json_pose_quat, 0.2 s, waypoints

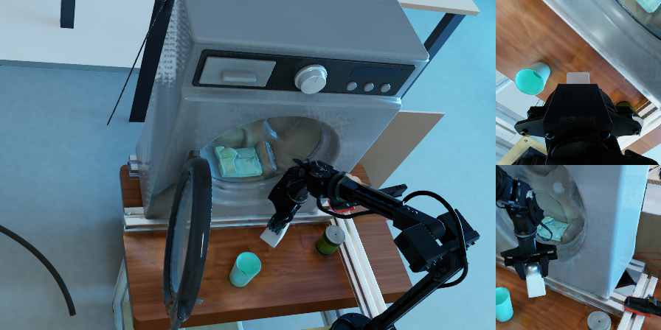R 245 72 118, -2 0 -100, 66 -75 -1, 28. Camera -202 501 937, 54 -37 -76, -21 -93 30
{"arm": {"position": [0.245, 0.072, 0.118], "rotation": [0.002, -0.936, -0.352, 0.009], "gripper": 0.028}}

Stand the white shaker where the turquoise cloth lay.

{"arm": {"position": [0.244, 0.061, 0.095], "rotation": [0.005, -0.939, -0.345, 0.003], "gripper": 0.012}}
